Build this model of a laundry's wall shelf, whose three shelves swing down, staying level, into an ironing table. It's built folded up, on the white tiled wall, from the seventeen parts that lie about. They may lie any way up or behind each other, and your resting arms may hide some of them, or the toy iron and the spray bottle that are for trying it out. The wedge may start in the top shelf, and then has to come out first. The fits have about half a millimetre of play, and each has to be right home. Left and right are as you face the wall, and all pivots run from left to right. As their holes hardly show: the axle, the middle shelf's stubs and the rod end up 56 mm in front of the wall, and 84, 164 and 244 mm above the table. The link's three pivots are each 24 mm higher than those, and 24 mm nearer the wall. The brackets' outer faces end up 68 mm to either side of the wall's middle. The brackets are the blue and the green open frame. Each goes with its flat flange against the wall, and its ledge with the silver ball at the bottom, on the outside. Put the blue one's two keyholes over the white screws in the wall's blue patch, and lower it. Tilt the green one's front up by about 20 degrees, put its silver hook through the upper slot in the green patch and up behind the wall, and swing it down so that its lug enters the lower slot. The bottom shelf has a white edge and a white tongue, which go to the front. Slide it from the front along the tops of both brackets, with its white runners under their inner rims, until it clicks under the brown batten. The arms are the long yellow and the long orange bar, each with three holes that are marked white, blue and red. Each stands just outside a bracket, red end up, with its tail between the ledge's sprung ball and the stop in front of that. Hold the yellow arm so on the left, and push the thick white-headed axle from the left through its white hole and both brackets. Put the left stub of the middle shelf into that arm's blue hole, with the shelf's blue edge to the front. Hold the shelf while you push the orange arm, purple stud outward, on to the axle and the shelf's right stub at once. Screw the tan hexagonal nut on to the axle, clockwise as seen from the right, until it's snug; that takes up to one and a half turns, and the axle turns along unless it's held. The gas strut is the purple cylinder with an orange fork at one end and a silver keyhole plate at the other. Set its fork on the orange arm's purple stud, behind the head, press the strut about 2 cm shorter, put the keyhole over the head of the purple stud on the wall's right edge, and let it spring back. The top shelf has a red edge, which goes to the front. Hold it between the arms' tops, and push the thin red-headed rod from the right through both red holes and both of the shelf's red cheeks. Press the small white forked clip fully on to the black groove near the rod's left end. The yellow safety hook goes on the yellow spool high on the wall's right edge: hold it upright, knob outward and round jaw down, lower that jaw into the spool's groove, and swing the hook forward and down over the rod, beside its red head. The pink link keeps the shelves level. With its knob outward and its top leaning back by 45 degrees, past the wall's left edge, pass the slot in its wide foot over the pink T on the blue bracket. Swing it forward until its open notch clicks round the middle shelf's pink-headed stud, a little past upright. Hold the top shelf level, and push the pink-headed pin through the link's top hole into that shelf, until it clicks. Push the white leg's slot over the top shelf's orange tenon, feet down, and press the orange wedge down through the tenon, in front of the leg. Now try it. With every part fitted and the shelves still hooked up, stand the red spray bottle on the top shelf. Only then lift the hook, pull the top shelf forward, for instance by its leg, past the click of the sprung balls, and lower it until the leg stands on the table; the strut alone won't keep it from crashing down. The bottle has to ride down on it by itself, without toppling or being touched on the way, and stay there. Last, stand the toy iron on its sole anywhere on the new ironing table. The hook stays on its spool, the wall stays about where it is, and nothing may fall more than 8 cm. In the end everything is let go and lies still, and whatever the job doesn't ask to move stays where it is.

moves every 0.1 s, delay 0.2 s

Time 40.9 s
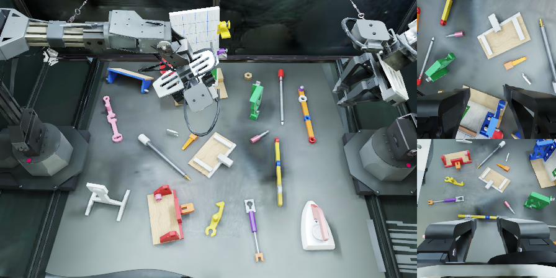C557 R566625356440580502497500400025 L497652380524596516589472536043

L549508520518527508500
L547510521518527508500
L546511522519527508500
L540513522518525508500
